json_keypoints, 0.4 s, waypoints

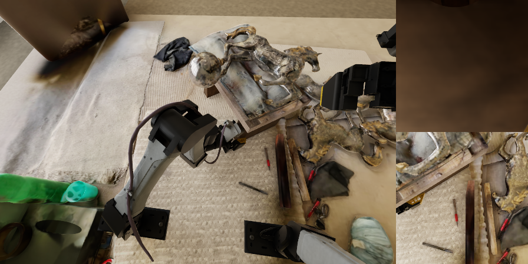R 273 -260 437, 44 1 -90, 1 -100 -1, 94. L 354 -112 72, 46 -85 -26, -88 -48 0, 46. Camera 61 1 696, 42 9 -90, 12 -99 -5
{"right": {"points": [220.2, -261.5, 544.5, 273.0, -203.3, 437.4, 274.0, -317.3, 436.6]}, "left": {"points": [298.2, -10.7, 103.8, 325.0, -128.0, 72.1, 382.5, -96.6, 72.4]}}

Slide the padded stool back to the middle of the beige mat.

{"right": {"points": [220.2, -261.5, 544.7, 273.1, -203.3, 437.6, 274.1, -317.3, 436.8]}, "left": {"points": [298.9, -10.8, 103.6, 330.1, -125.4, 72.6, 376.4, -100.6, 71.8]}}
